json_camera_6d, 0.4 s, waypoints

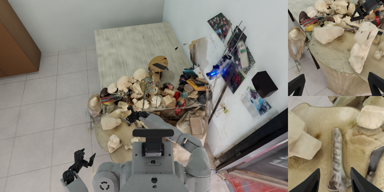R -136 191 1558, -64 15 76, 65 -42 63, 43. L -388 397 1245, 35 -46 82, 92 32 -21, 89. Camera 1487, -1 -56 -83
{"right": {"position": [-0.136, 0.191, 1.558], "rotation": [-0.413, -0.895, -0.171, 0.652, -0.421, 0.630], "gripper": 0.043}, "left": {"position": [-0.388, 0.397, 1.245], "rotation": [0.160, -0.829, -0.536, 0.924, 0.318, -0.215], "gripper": 0.089}}

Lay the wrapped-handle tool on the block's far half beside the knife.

{"right": {"position": [-0.065, 0.176, 1.504], "rotation": [-0.355, -0.880, -0.316, 0.684, -0.475, 0.554], "gripper": 0.044}, "left": {"position": [-0.388, 0.398, 1.245], "rotation": [0.151, -0.834, -0.530, 0.926, 0.307, -0.220], "gripper": 0.089}}
